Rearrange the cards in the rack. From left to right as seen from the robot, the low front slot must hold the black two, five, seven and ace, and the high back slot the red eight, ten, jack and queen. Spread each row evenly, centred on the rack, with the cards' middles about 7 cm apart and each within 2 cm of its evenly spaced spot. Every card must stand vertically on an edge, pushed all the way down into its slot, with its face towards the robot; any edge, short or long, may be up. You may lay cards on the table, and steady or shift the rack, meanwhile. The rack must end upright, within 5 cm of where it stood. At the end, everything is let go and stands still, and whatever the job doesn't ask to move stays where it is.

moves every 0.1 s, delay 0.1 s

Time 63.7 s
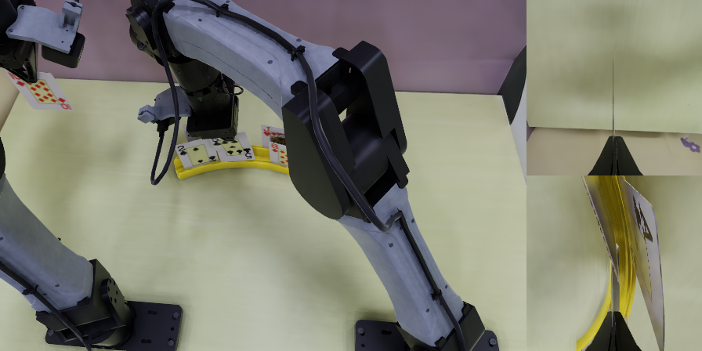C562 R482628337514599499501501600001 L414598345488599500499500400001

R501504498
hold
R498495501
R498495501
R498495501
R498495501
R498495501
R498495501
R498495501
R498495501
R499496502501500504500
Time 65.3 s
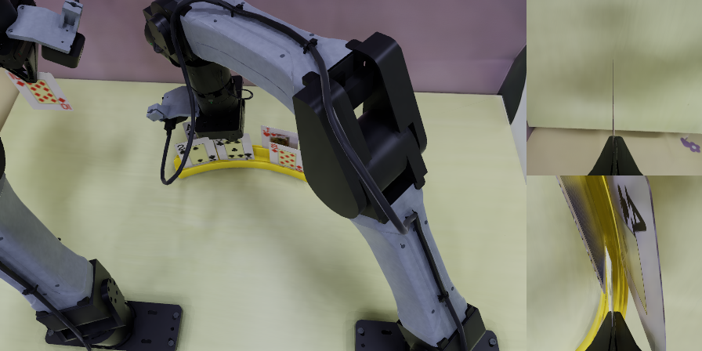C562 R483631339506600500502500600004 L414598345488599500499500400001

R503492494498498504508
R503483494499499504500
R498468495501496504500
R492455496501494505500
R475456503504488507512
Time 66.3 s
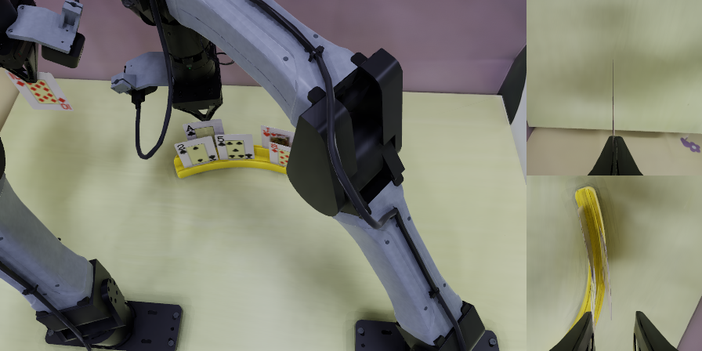C562 R472616342495600507486492599027 L414598345488599500499500400001

R493505494498495499500
R494507493498496499500
R494509493497496499500
R496509492497496498500
R496509493497497498500
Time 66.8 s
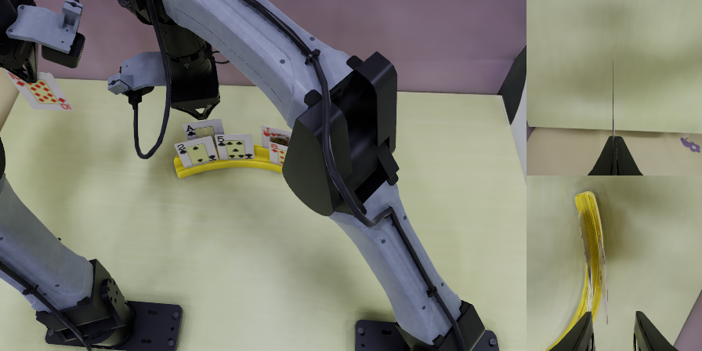C562 R471615342494600507483492598027 L414598345488599500499500400001

R497507495
R499504498
hold
R500498500
R500498500
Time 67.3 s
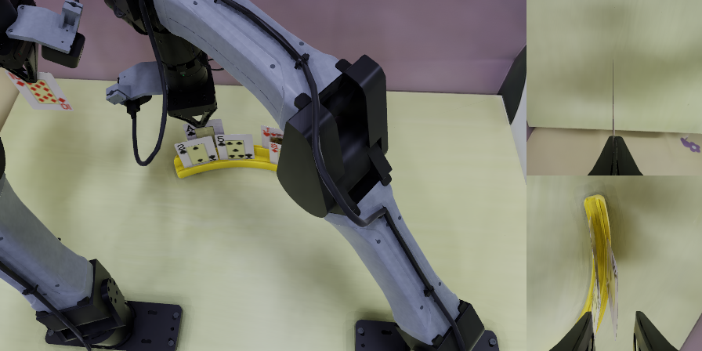C562 R471618340496600505482495598027 L414598345488599500499500400001

R500498501
R500498501
R500498501
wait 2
R500506500499501499500
R500513499498501498500
R500520499496501497500
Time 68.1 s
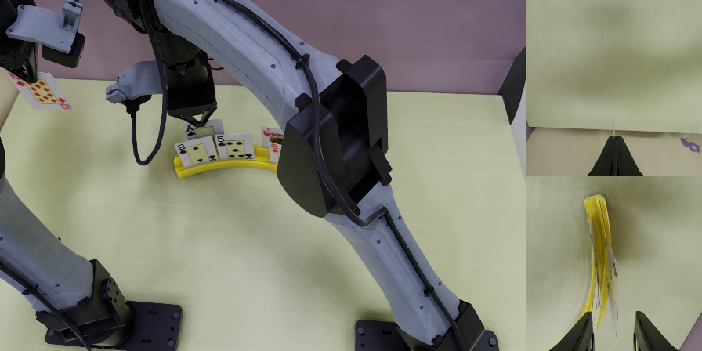C562 R471618340496600505482495598027 L414598345488599500499500400001

R501526498495501495500
R501526498495501495500
R502520499497501497500
R501511499
R502507498
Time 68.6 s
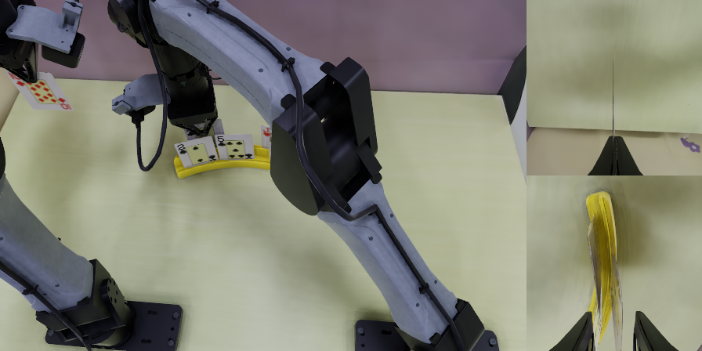C562 R471625340500600500481500598027 L414598345488599500499500400001

R501502499
R502501498
hold
R501499499
R501496500
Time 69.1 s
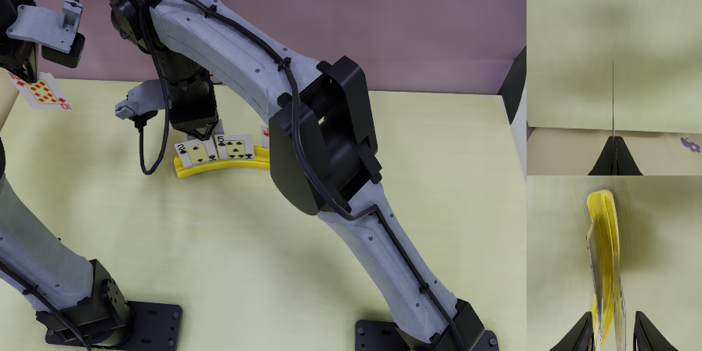C562 R471627340501600499481501598027 L414598345488599500499500400001

R500495500
R500495500
R500494500
R500493500
R500493500
